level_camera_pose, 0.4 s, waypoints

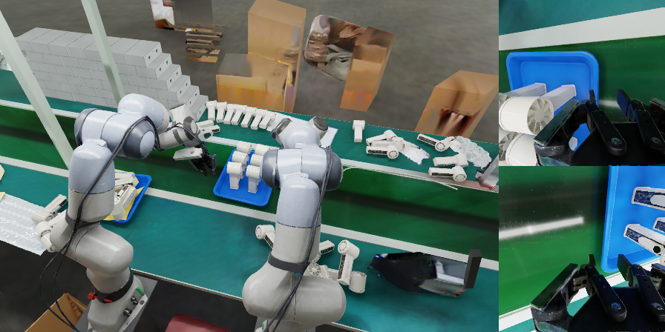R 175 1040 1086, -29 90 31, -88 -38 27, 39. L -180 1040 1012, 33 92 -20, -89 37 26, 39. Camera 1128, 0 70 71, 100 0 0
R544760521471590531412462527039 L455760503533592480411537526039

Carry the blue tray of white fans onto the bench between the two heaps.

R542762525466589532413458526040 L458762504537590476413542526039
